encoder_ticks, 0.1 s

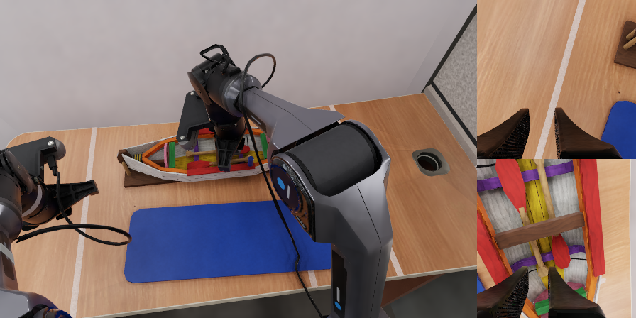R joints 23 112 -86 -12 64 -46, 380 -37 86, 14 -14 -98, 95 -25 17, 18. L joints 29 77 -48 1 47 10, 254 291 122, 30 16 -94, 31 -95 -6, 23. Camera -31 6 646, 56 -7 -83, -12 -99 0
2310,3323,1073,1911,2781,1526,18,2378,2923,1503,2060,2577,2158,23

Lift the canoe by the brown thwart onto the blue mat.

2312,3297,1092,1939,2761,1752,19,2378,2923,1503,2060,2577,2158,23
